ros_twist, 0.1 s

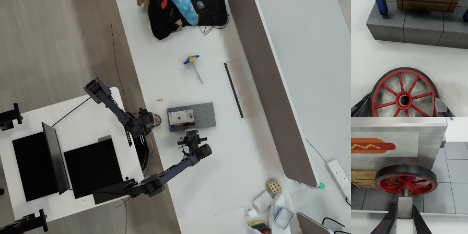R 426 -77 80, 12 79 -60, 99 -16 -2, 18. L 237 52 15, 75 -4 -67, -5 -100 1, 75. Camera 334 -94 1469, 3 9 -100, 95 -30 0

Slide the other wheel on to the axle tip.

right_twist: {linear: {x: 0.006, y: 0.032, z: -0.002}, angular: {x: 0.00, y: 0.00, z: 0.00}}
right_gripper: {position: 0.000}
left_twist: {linear: {x: 0.000, y: 0.000, z: 0.000}, angular: {x: 0.00, y: 0.00, z: 0.00}}
left_gripper: {position: 0.034}
